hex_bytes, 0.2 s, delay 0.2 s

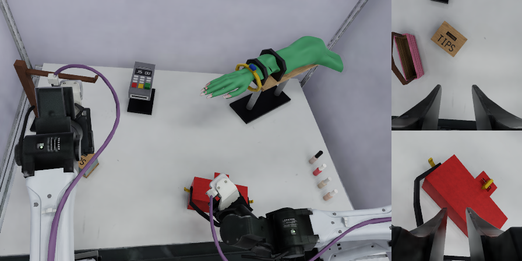R 194 696 289, -40 49 77, 73 -34 59, 25. L -175 606 372, -13 71 69, 98 -1 19, 40. Camera 859, 15 80 58, 98 -18 0

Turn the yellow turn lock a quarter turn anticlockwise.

8108768687916E795EB6E8008008008008008008A5
